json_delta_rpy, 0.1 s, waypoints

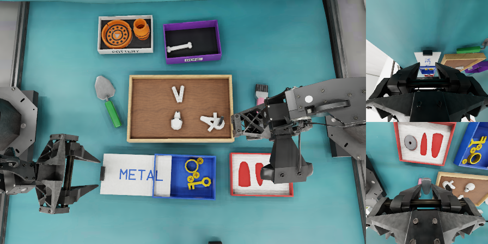R -29 -180 84, -1 -1 -100, -6 100 -1, 28. L -123 202 86, -4 -50 -87, 100 -6 -1, 47. Camera -128 -3 673, 20 0 -98, -2 -100 0

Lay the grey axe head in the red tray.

{"right": {"position": {"x": -56.5, "y": 12.9, "z": -4.8}, "rotation": {"roll": -0.6, "pitch": 0.5, "yaw": -2.0}, "grip": 0.00}, "left": {"position": {"x": 0.1, "y": 0.1, "z": -0.1}, "rotation": {"roll": 0.1, "pitch": -0.3, "yaw": 0.0}}}
